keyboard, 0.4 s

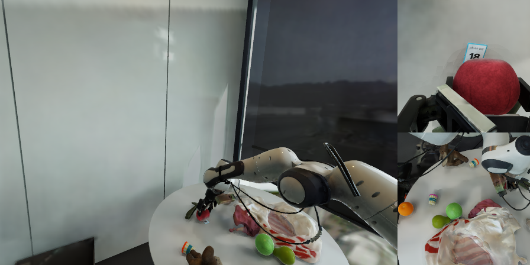R 70 598 849, -29 96 2, -74 -21 -64, 76. Camera 639, 1 14 99, 100 -7 0

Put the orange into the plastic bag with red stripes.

> d18 r30 s11 z12
